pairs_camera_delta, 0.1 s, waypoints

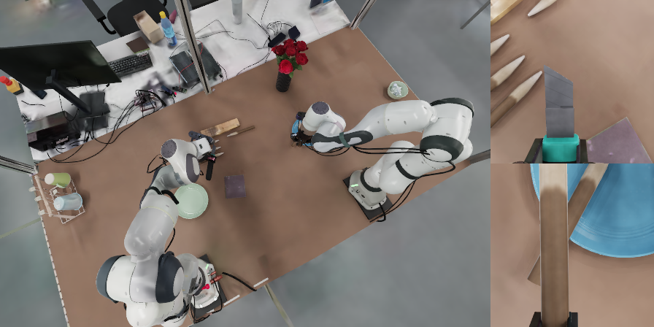R 306 -114 1313, -3 35 94, 99 13 -2, 18. L -171 -32 1175, 32 7 94, 90 30 -33, 26. Camera 1343, 0 -29 -96

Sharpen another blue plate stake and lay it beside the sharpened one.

R: position x=-63 y=-6 z=-2 rotation rx=+2.7 ry=-8.2 rz=-13.7 grip=-17 | L: position x=+1 y=+0 z=+0 rotation rx=+0.1 ry=+0.2 rz=-0.1 grip=-26
